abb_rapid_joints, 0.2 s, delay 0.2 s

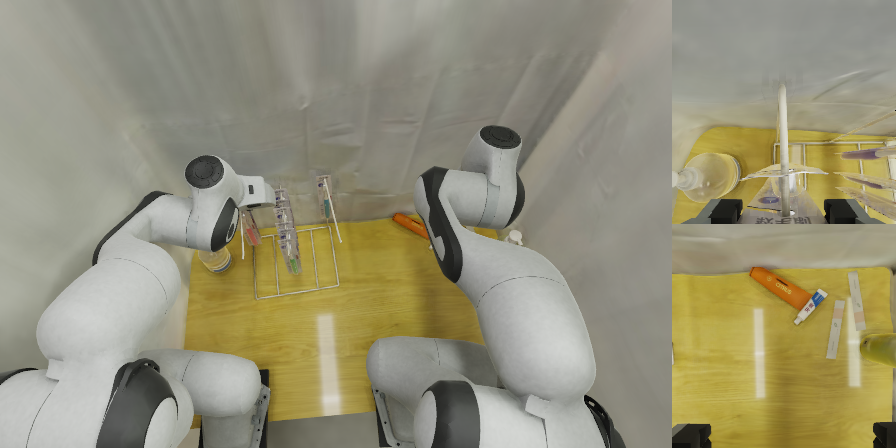R joints -7 -36 -11 -152 -8 116 31, 329 -348 347, -2 -1 -100, 3 -100 0, 78. L joints -9 -28 2 -159 9 147 26, 411 185 307, 29 3 -96, 10 -99 0, 41. Camera -91 -42 1126, 48 -2 -88, -5 -100 -1
T_ROB_R: MoveAbsJ [-7.2,-35.9,-11.4,-152.2,-8.0,115.7,30.9], vmax, fine, tool0;
T_ROB_R: g_MoveTo 78.0;
T_ROB_L: MoveAbsJ [-8.7,-28.0,1.7,-158.8,8.6,147.4,25.7], vmax, fine, tool0;
T_ROB_L: g_MoveTo 40.7;

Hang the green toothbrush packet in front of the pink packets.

T_ROB_L: MoveAbsJ [-9.7,-26.9,2.6,-154.2,7.2,141.3,26.8], vmax, fine, tool0;
T_ROB_L: g_MoveTo 74.1;
